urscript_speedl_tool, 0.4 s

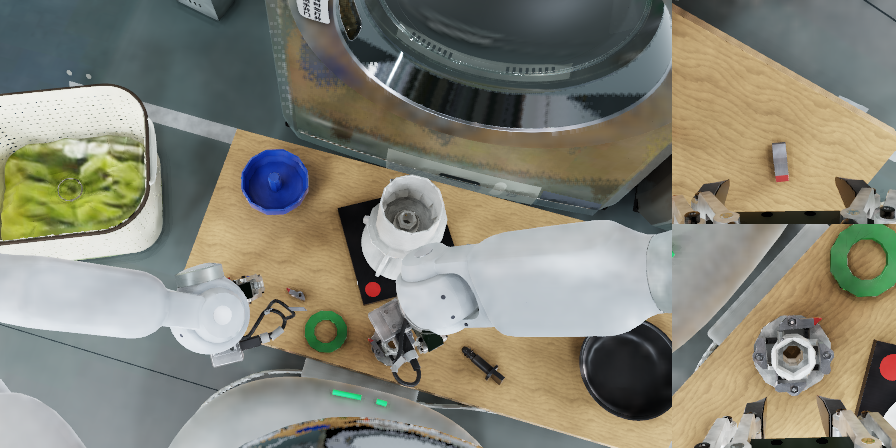R 119 1059 182, 0 100 0, -48 0 88, 37. L -180 1091 258, -9 94 33, -97 0 -25, 80. Camera 1264, 0 95 32, 100 0 0

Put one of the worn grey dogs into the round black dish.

speedl(in_tool([0.004, 0.000, 0.047, 0.00, 0.00, 0.00]), a=5) # right
rq_move(159) # right
speedl(in_tool([0.000, 0.000, 0.000, 0.00, 0.00, 0.00]), a=5) # left
rq_move(41) # left
